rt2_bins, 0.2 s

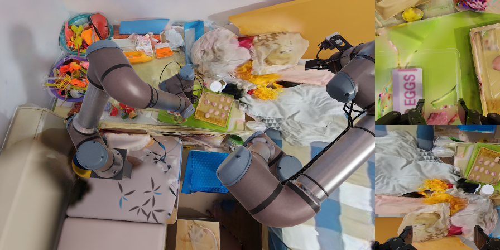R 376 -474 598, 46 4 -89, -3 100 3, 88. L 442 47 101, 0 1 -100, -37 -93 0, 51. Camera -154 8 1295, 34 2 -94, 7 -100 1

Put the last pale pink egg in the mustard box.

0 128 128 128 128 128 128 0 120 151 128 128 128 165 103
